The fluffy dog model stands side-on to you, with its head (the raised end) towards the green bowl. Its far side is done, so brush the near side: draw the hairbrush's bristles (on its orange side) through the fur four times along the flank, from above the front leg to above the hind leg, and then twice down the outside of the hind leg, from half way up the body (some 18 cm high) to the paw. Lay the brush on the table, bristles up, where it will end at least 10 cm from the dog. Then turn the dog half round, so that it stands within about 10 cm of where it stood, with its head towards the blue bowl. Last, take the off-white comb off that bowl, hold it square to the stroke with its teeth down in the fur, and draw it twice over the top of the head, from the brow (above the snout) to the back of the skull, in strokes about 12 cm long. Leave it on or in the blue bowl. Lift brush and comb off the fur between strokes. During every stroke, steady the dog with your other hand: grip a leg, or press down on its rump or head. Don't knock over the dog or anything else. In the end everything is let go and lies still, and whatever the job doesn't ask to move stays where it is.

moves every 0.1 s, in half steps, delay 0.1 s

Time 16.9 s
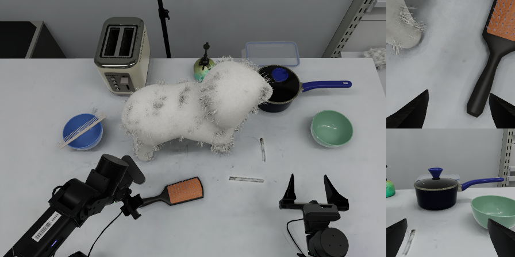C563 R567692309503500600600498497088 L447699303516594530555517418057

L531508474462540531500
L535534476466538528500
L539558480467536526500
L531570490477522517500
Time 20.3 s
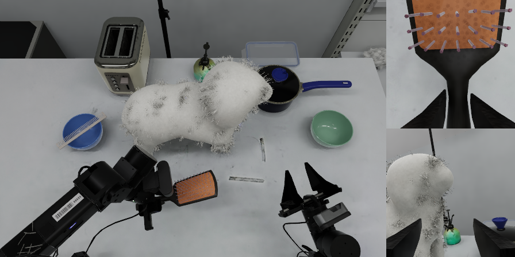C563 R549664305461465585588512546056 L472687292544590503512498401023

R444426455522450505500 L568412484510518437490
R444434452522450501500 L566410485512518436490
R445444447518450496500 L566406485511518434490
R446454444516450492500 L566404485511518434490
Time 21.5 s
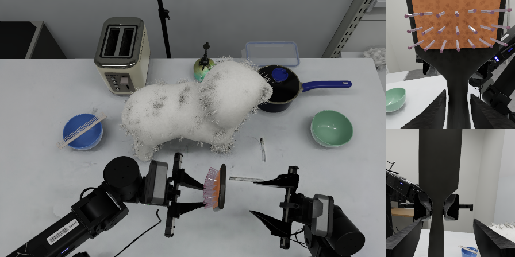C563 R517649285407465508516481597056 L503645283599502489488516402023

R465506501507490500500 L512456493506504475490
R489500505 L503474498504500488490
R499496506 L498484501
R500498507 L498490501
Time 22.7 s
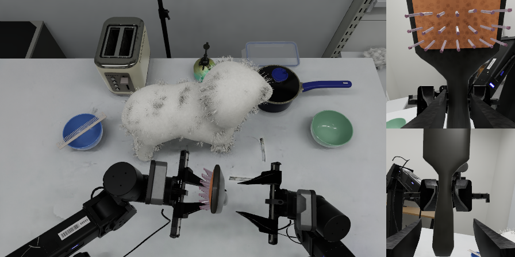C563 R513650285406465503512477597056 L505640282599492487489520403023

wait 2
R486502500
R471502502498500501500
R457504506497504499500
R450506507
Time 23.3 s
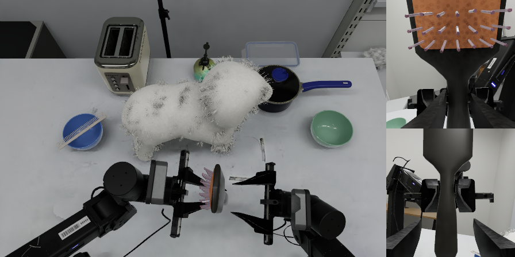C563 R508650285407464503511480597056 L505640282599492487489519403023

R458506508499506498500
R467506507
R483502503503504501460
R494500501503502501460
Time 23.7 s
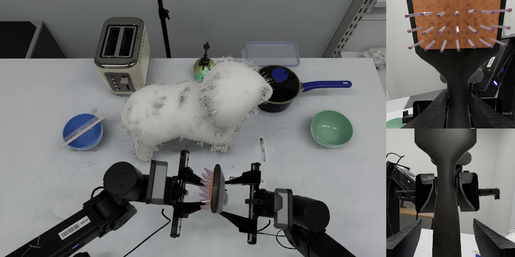C563 R502651286406465505512481597043 L505640282599492487489519403023

R500498500503500501460
R500498500503500501476
R502498499503500501478
R502498499503500501478
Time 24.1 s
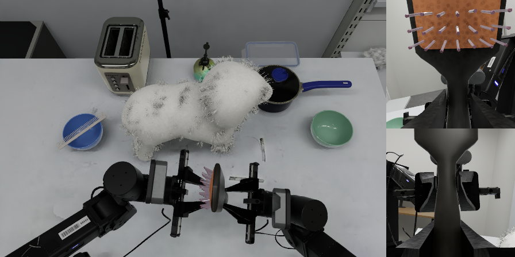C563 R501651286406465505512481597023 L505640282599492488489519402023

R502498499503500501478
L499500498500500500534
L499500498500500500534
L499500498500500500529
L500502500498500501509
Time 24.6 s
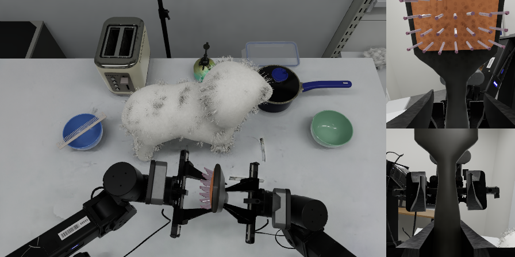C563 R502651286406465505513480597023 L505639282599492487489520403055

hold
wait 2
L463504509
L426506518
L413498550493490504500
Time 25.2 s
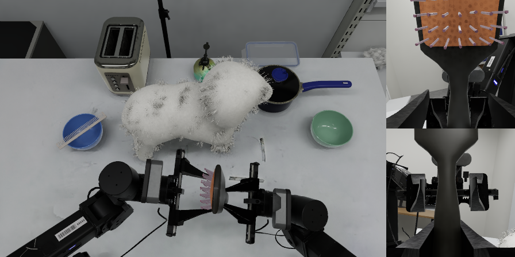C563 R502651286406465505512480597023 L498640284599492489490519402056

L420488576486482508500
R509508518511512495490 L456478608479468515460
R518518536522524491490 L486474622475462520460
R527528551533534484490 L494484634472454527460
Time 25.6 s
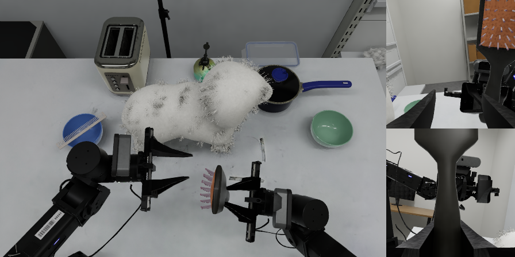C563 R503652289406466509519473595023 L489633302600499506506509401024

R533534557537538479490 L484496637471450532477
R540540560539538476490 L468508626471450537492
R543542558540538473490 L457518616471452540500
R548542555541538472490 L443528597471456544500
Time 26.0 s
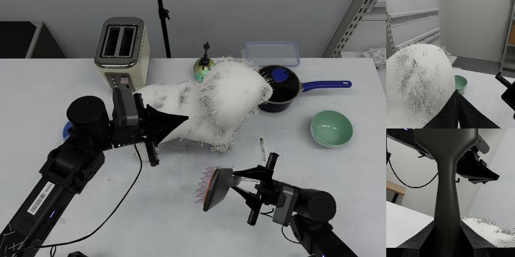C563 R510657299406474524534451580023 L486631324593518532533498405000

R552542553540536470490 L433534582472458546500
R557542549539536468490 L420542557472462550500
R559542546538534467490 L412546543471466551500
R561542542537534465490 L412562543469472552500
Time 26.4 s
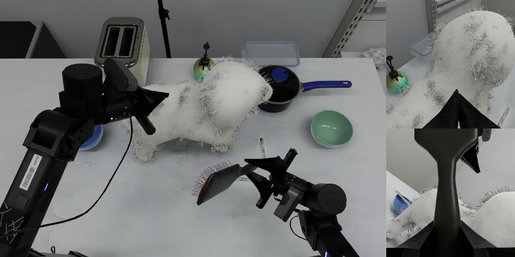C563 R521663308410482541539426555023 L474634339573549548557496418000

R565540540536534463490 L418578549470476550500
R569540535535532462490 L452580556478486533500
R571540531532530461490 L483568556488494519500
R573540523531530459490 L502536537497500507500
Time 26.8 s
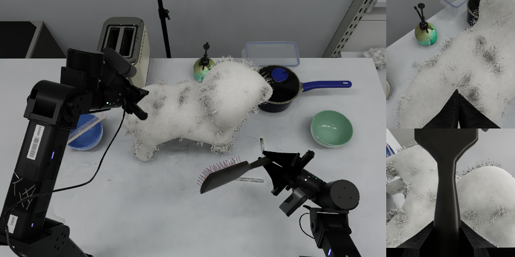C563 R535670317420492559527407523023 L463648350550573546569499427000

R574542520530530458490 L502512518
R570538532529526456490 L500496507
R565534544527524457490 L500498507
R533522557517516471490 L501500506
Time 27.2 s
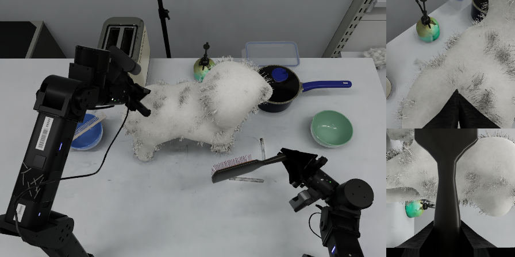C563 R549676323431499572503400502023 L463649352549574546569499427000

R504512563508508486490 L501502506
R493504542 L500502504
R496500517
hold
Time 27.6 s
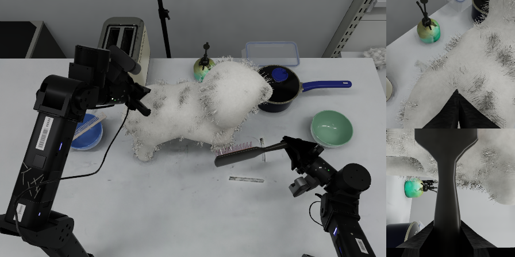C563 R550678331434501575496400498023 L463649352549574547569500427000

hold
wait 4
L500520500
L499540503
R494500525 L499546503
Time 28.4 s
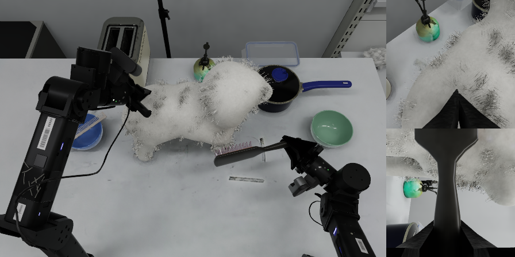C563 R550678331434501575496400498023 L463654352549574545568499427000

R490500551 L499538503
R488500557 L498536501
R492498547 L498532501496498505500
R474498511502512499490 L496532500493498507500
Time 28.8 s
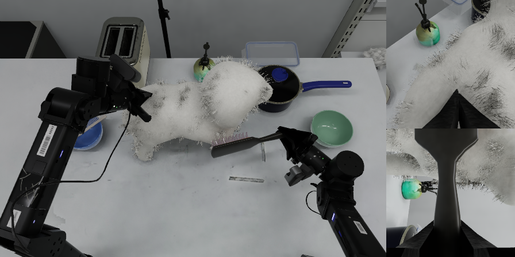C563 R547678339432502573497400499023 L463655353552569550568501426000

R461498482502522499490 L496532498490496506500
R446500470502530499490 L495532496490496506500
R437506471499534498490 L495532496490496506500
R432510479499534498490 L496528498490498506500
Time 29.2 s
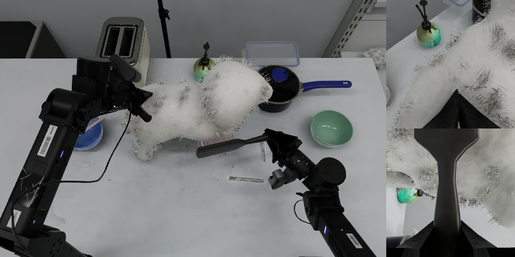C563 R534676333440500580497400498023 L463655353552569550568502426000

R435508486498536497490 L496528498490498506500
R435506494501534497490 L495528496490498506500
R434502496501530497490 L494528494490498506500
R431494496503526498490 L494528494490498506500
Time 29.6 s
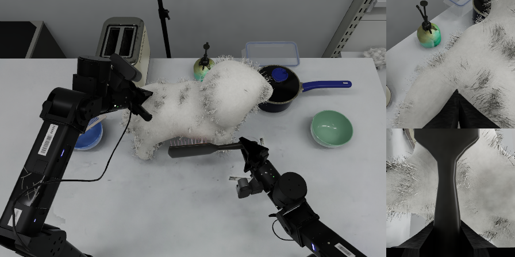C563 R517680330452504587495400502023 L463655353552569550568502426000

R430484494506522501490 L494528494490496506500
R429484495507520503490 L496528493490498506500
R425484493507518503490 L494528494490498506500
R425486493506518501490 L494528494490498506500
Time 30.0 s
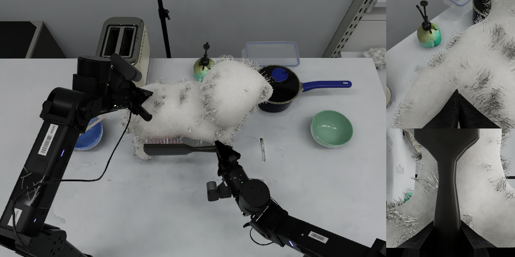C563 R500680328459504591494400502023 L463655353552569550568502426000

R426488495504518502490 L496528493490498506500
R431486496504516502490 L496528493490498506500
R435488498504516502490 L496528493490498506500
R473490472504496502490 L494528494490496506500
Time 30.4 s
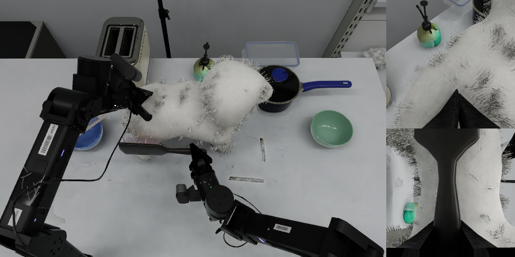C563 R484679326466504594493400501023 L463655353552569550568502426000

R508492445504480502490 L494528494490496506500
R576490455504468502490 L494528494490496506500
R619492475502462503490 L496528493490498506500
R650496498501466502490 L494528494490498506500
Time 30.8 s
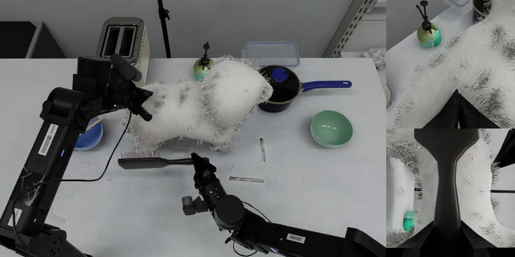C563 R493678319454502589494400499023 L463655353552569550568502426000

R648502502500466500490 L496528493490498506500
R636508507499468498490 L495528492490498506500
R628510509499470498490 L496528493490498506500
R631508517497474499490 L496528493490498506500
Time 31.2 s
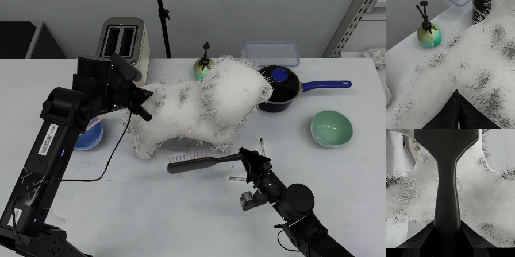C563 R527677323440501580496400498023 L463655353552569550568502426000

R636504526498476501490 L495528492490498506500
R600496543501484502490 L494528494490498506500
R564492557504492500490 L496528493490498506500
R522492557 L496528493490498506500
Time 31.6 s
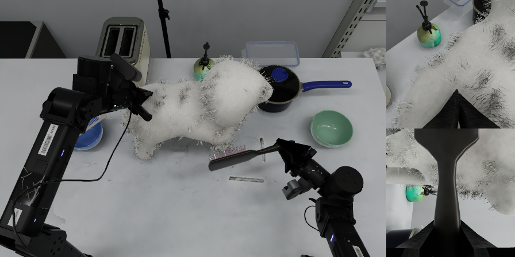C563 R547678330434502575497400500023 L463655353552569550568502426000

R501496554 L496528493490496506500
R490498541 L496528493490496506500
R493500535 L493528493490498506500
R476500503502512499490 L494528494490498506500
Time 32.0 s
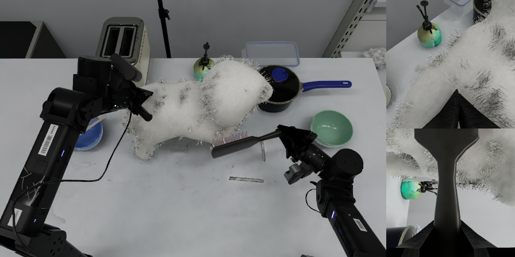C563 R547678340432502574497400499023 L463655353552569550568502427000

R460500478502520499490 L496528493490498506500
R442502468502528499490 L495528492490498506500
R434506470499532498490 L493528493490498506500
R431510477497534499490 L494528494490498506500
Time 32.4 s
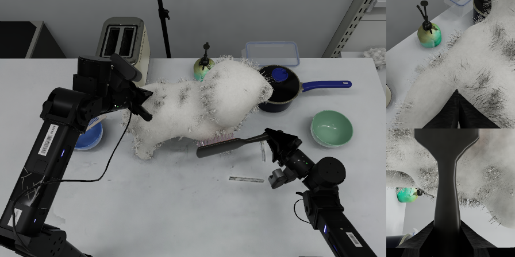C563 R536676335439500579497400498023 L463655353552569550568502427000

R434508485499534498490 L496528493490498506500
R436506493501534497490 L495528492490498506500
R436500495501530497490 L495528492490498506500
R432494497503526498490 L495528492490498506500
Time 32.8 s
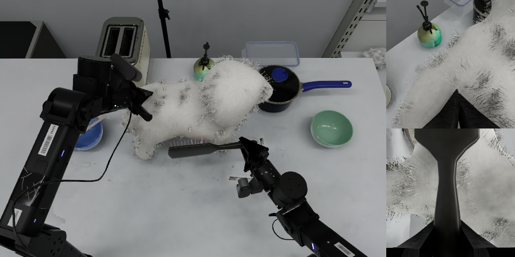C563 R519679330450503587495400501023 L463655354552569550568502427000

R430486497506524501490 L495528492490498506500
R427486493506522501490 L495528492490498506500
R426484492506518501490 L495528492490498506500
R423486494506516501490 L495528492487498506500
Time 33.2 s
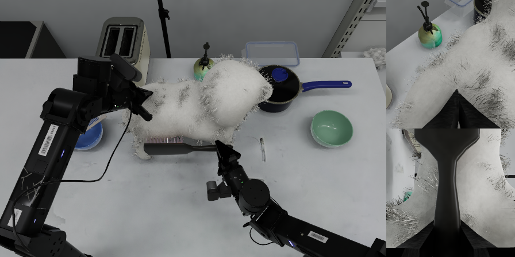C563 R500680328460504591493400502023 L463655354552569551568503427000

R425490493504516502490 L495528492487498506500
R429486495505516504490 L495528492489498505500
R434488496504514502490 L495528492490498506500
R470490471504496502490 L495528492490498506500
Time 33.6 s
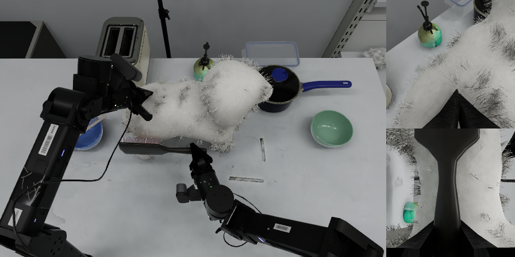C563 R484679327466504594493400501023 L463655354552569550568502427000

R504490443504478502490 L495528492490498506500
R572490453504468502490 L495528492489498505500
R620492472502462503490 L495528492489498505500
R653498499501468502490 L495528492489498505500
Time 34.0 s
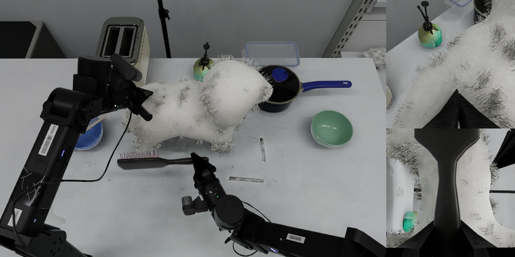C563 R492678319454502589494400499023 L463655354552569551568503427000

R649504504500466500490 L495528492490498506500
R636508507499468498490 L495528492487498506500
R630508508498470497490 L495528492487498506500
R631506517497474499490 L495528492490498506500
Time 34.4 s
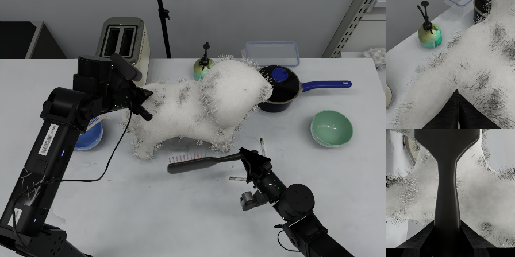C563 R527677323440501580496400498023 L463655354552569550568502427000

R634506525498476501490 L495528492490498506500
R601498536501484502490 L495528492490498506500
R566492541504492500490 L495528492490498506500
R530492526 L495528492490498506500
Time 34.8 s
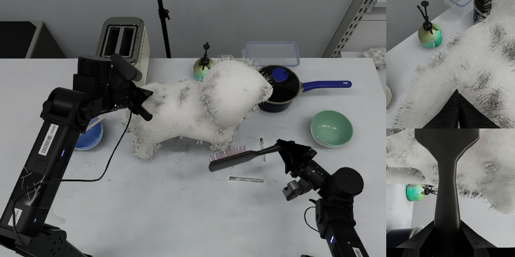C563 R548678330434502575497400499023 L463655354552569550568502427000

R513496509 L495528492490498506500
L495528492490498506500
L495528492489498505500
L495528492487498506500
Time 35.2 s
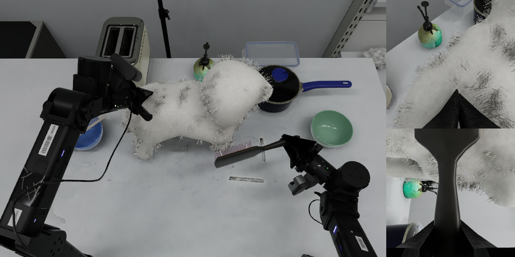C563 R549677332433501575496400499023 L463655354552569551568503427000

L495528492488498507500
L495528492490498506500
L495528492490498506500
L495528492490498506500
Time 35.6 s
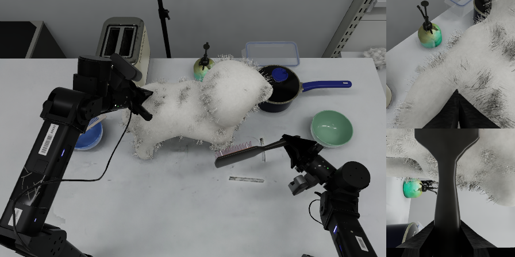C563 R550677332433501575496400498023 L463655354552569550568502427000

L495528492490498506500
L495528492490498506500
L495528492490498506500
L495528492490498506500
R493500523500504500490 L495528492489498505500
R489500547500508500490 L495528492487498506500
R489500554500512500490 L495528492488498507500
R494498546502512499490 L495528492490498506500
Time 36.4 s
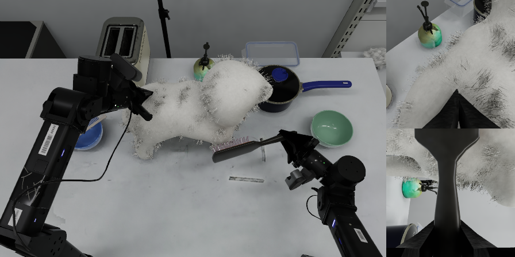C563 R548678338435502576497400499023 L463655354552569550568502427000

R476498510502516499490 L495528492490498506500
R458498482502522499490 L495528492490498506500
R444502471502532499490 L495528492490498506500
R436508474499534498490 L495528492490498506500
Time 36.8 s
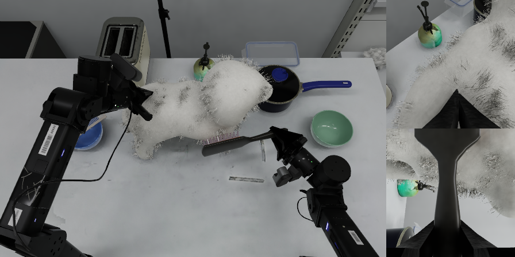C563 R538676335441500581497400498023 L463655354552569550568502427000

R433510480497536499490 L495528492490498506500
R436506488499538498490 L495528492490498506500
R437502494501536497490 L495528492489498505500
R437496497502532499490 L495528492487498506500
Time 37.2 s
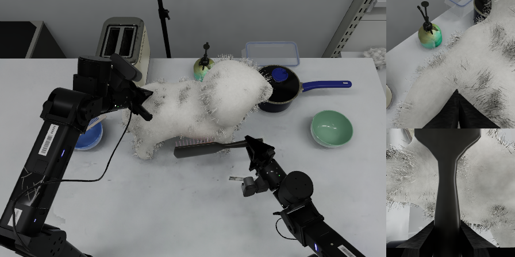C563 R521679330453503588495400501023 L463655354552569551568503427000

R434488496504528500490 L495528492487498506500
R432486497506526501490 L494528490490498506500
R431486496506524501490 L494528490490498506500
R427486493505520504490 L495528492490498506500
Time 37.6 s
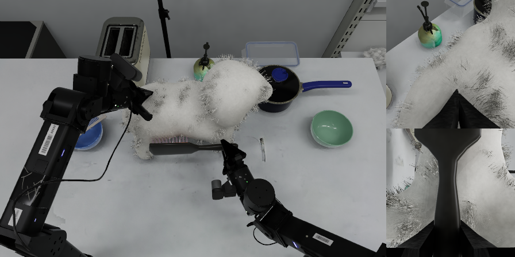C563 R504680329462504593493400502023 L463655354552569551568503427000

R427484493505520504490 L494528490487498506500
R429488495504520502490 L494528490487498506500
R432488497504520502490 L494528490490498506500
R437490497504518502490 L495528492490498506500
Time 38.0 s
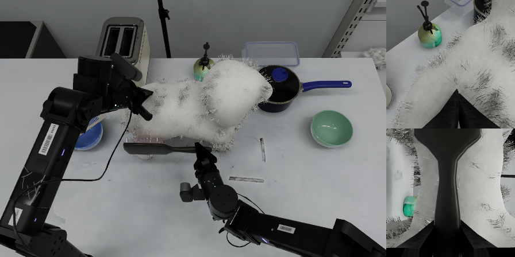C563 R487680327469504595492400501023 L463655354552569550568502427000

R475490471502500503490 L495526492490498506500
R513490445502482503490 L495526492490498506500
R575490453502468503490 L494526490490498506500
R617496472502462503490 L495526492490498506500
